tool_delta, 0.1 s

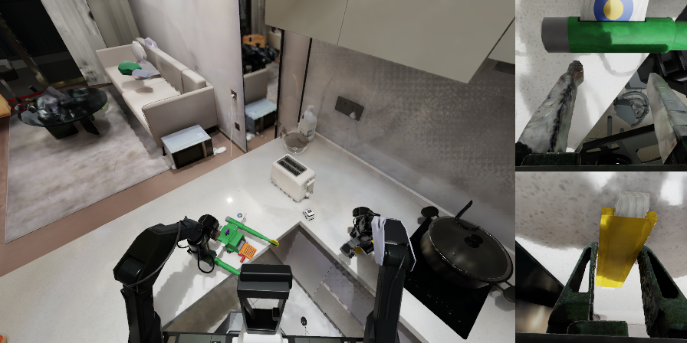R 464 928 430, 30 95 8, -41 6 91, 29. L -211 861 342, 0 100 1, 89 1 -45, 55. Camera 966, 0 72 70, 100 0 0

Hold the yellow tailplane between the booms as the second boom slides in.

R531482436493497494487 L500500500500500500501
